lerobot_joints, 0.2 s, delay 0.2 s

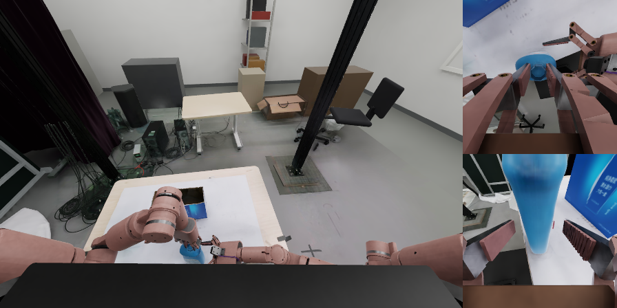R joints -81 100 41 -57 83 18 -88, 253 129 93, 13 86 -50, 99 -16 -2, 74. L joints -102 -111 158 -113 -6 129 -72, 258 147 187, 0 1 -100, -25 -97 -1, 25. Torso joints 158. Base. Camera 57 0 834, 74 0 -68, 0 -100 1
{"right_j1.pos": -81.4, "right_j2.pos": 99.9, "right_j3.pos": 41.5, "right_j4.pos": -57.0, "right_j5.pos": 83.3, "right_j6.pos": 18.0, "right_j7.pos": -87.7, "right_grip.pos": 90, "left_j1.pos": -102.0, "left_j2.pos": -111.2, "left_j3.pos": 157.5, "left_j4.pos": -113.5, "left_j5.pos": -5.6, "left_j6.pos": 129.0, "left_j7.pos": -72.1, "left_grip.pos": 31, "t1.pos": 158.4, "forward.pos": 0.0, "left.pos": 0.0, "turn_left.pos": 0.0}

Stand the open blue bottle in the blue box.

{"right_j1.pos": -85.5, "right_j2.pos": 86.6, "right_j3.pos": 39.5, "right_j4.pos": -75.7, "right_j5.pos": 72.6, "right_j6.pos": 19.5, "right_j7.pos": -70.9, "right_grip.pos": 92, "left_j1.pos": -105.6, "left_j2.pos": -116.4, "left_j3.pos": 155.7, "left_j4.pos": -117.8, "left_j5.pos": -8.0, "left_j6.pos": 139.7, "left_j7.pos": -74.1, "left_grip.pos": 0, "t1.pos": 158.4, "forward.pos": 0.0, "left.pos": 0.0, "turn_left.pos": 0.0}
